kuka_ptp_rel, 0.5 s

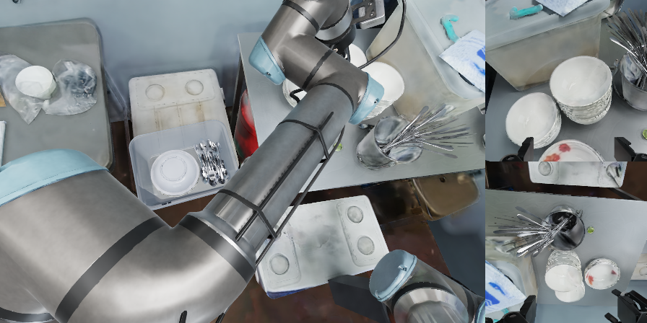R joints 45 -127 110 -94 -70 -41, 372 -451 427, 49 1 -87, 0 100 1, 88. L joints 39 -37 44 -133 -109 -134, 633 -320 232, 9 -63 -77, -96 16 -24, 88. Camera 259 88 701, 31 -18 -93, -22 -97 11

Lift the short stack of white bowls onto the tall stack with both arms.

R: PTP_REL {A1 0.23, A2 1.44, A3 -1.40, A4 0.57, A5 -0.10, A6 -0.85}
L: PTP_REL {A1 0.01, A2 0.01, A3 -0.12, A4 0.11, A5 -0.01, A6 -0.01}
